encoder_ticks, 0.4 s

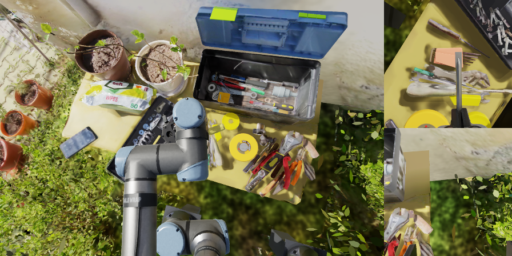R joints -71 -54 -111 -77 82 16, 379 -315 424, 49 1 -87, 1 -100 0, 88. L joints -73 -72 -114 -84 90 -106, 381 240 263, 0 0 -100, 84 54 0, 6. Camera 255 134 1118, 17 16 -97, 25 -96 -11
1237,1435,780,1173,2976,2226,88,1221,1232,748,1095,3071,848,6

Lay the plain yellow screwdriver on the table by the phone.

1237,1435,780,1173,2976,2226,88,1525,1242,712,1117,3071,971,0
